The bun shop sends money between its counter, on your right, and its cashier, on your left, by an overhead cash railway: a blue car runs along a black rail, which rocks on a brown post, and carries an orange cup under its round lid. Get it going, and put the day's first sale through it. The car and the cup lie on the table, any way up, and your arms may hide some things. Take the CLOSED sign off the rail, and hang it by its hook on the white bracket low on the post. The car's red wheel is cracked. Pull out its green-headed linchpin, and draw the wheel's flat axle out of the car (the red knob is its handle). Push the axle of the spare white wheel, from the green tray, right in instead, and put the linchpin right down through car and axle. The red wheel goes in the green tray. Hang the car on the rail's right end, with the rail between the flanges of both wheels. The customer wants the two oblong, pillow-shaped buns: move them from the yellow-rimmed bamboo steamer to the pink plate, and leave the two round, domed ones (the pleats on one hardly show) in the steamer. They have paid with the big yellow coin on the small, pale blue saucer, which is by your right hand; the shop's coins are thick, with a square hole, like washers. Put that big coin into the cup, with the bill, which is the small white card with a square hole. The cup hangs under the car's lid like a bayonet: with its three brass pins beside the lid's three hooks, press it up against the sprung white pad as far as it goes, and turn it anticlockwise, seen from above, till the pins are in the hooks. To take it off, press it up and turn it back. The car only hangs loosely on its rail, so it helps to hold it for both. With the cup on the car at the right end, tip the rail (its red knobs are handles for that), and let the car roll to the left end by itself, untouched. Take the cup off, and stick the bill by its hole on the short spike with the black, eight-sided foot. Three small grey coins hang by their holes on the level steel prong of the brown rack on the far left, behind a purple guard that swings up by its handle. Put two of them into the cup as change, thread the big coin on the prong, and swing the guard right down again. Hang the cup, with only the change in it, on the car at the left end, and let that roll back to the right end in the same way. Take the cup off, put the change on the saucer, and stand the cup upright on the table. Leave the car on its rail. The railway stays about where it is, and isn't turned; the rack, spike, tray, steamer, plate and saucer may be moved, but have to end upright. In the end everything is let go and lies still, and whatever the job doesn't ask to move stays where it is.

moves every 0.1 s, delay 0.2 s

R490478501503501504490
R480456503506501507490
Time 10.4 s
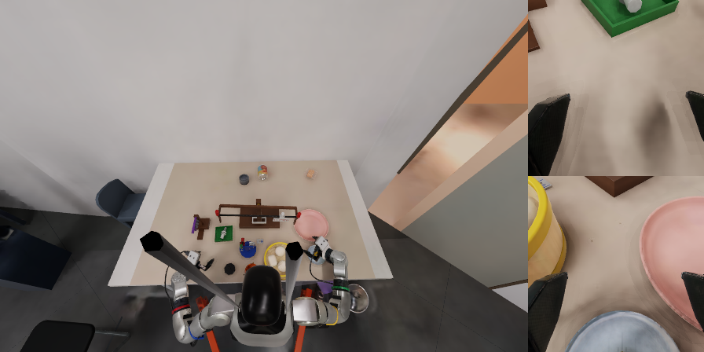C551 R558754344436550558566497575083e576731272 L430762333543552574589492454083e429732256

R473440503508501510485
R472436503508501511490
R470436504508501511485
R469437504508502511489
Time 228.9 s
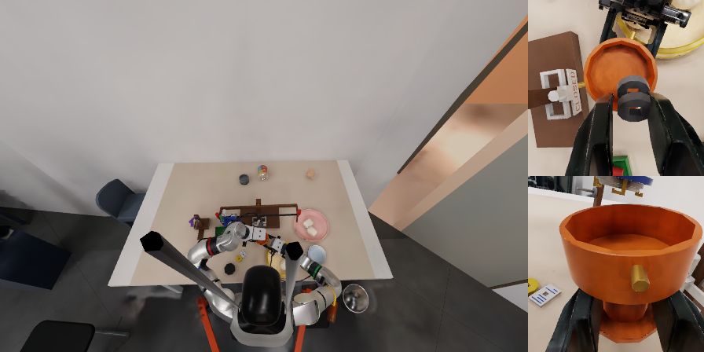C551 R498740346412509547543474586032e571728293 L497723339546587516486525404021e440694311

L510494504500502501490
L507494504
L504495505
L503495505
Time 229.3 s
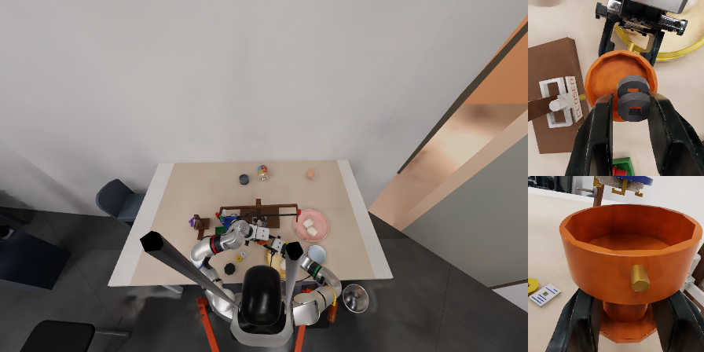C551 R498740346412509547543474586032e571728293 L499723339544589514482523404021e442693313

L503495504
L504494504
L503494504
L502495504
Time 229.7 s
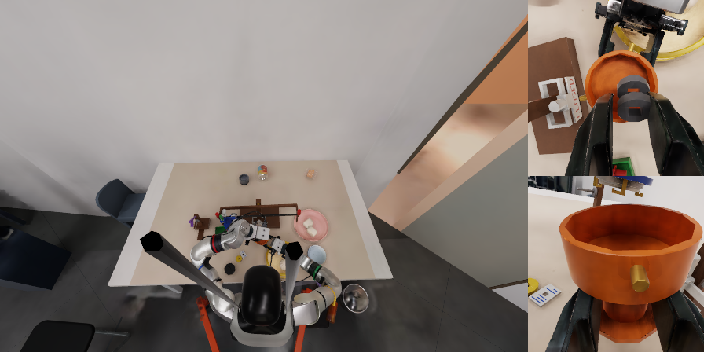C551 R498740346412509547543474586032e571728293 L499723339544589513482523404021e442693313

L502497502
L501498501
hold
hold
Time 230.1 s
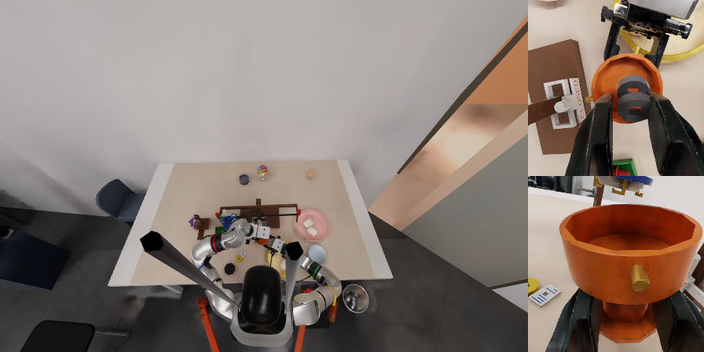C551 R498740346412509547543474586032e571728293 L500722340545588514483524404021e443693313

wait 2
L503507502
L505513504
L505517504
L503514503
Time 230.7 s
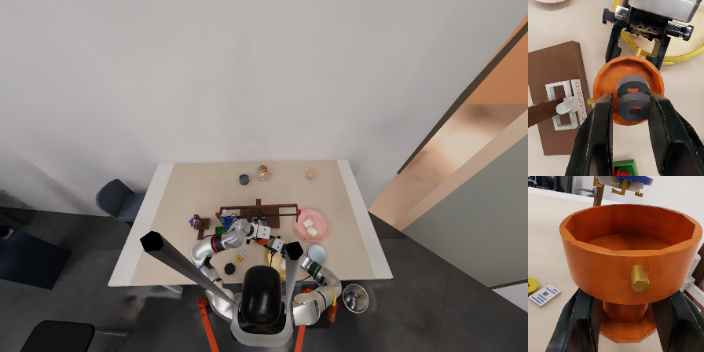C551 R498740346412509547543474586032e571728293 L501723340546588515483525405021e443694314

L502512502
L502512502
L501512501
L501511501
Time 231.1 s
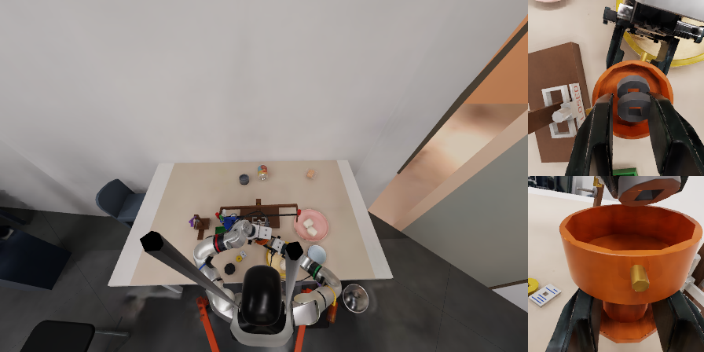C551 R498740346412509547543474586032e571728293 L502727342546588515483525405021e444696315

L501511501
L502511501
L501508500
L500505500499500500514
